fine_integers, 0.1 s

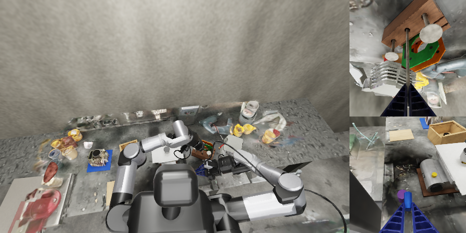R 242 -149 169, 0 87 -49, 100 1 0, 12. L 413 -219 197, 17 -51 -84, 94 34 -2, 5. Camera -106 -21 1155, 62 -2 -78, -5 -100 -1
24178,-14922,16867,-15696,-15788,-9212,1218,41254,-21894,19691,15177,21726,-4650,535

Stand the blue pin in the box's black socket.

24170,-14925,16839,-15712,-15772,-9204,0,41192,-21879,19309,15205,21719,-4646,0
